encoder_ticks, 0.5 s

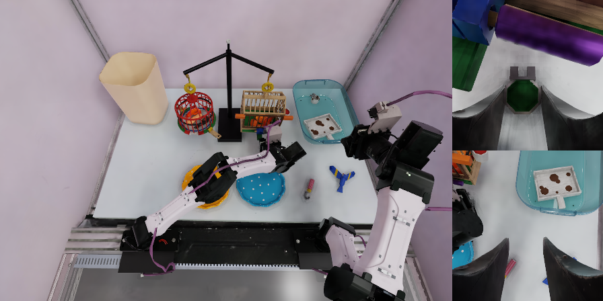R joints -29 47 59 -43 -33 -20, 253 -347 285, 90 14 -42, 16 -99 1, 35. L joints -62 154 125 -33 -61 -58, 391 -133 24, 89 20 -41, 23 -97 1, 36. Camera -123 9 849, 51 3 -86, 1 -100 -3
1721,2587,2718,1563,1675,1822,35,1345,3797,3474,1674,1355,1384,36

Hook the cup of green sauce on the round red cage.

1721,2587,2718,1563,1675,1822,36,1325,3763,3473,1596,1353,1340,0
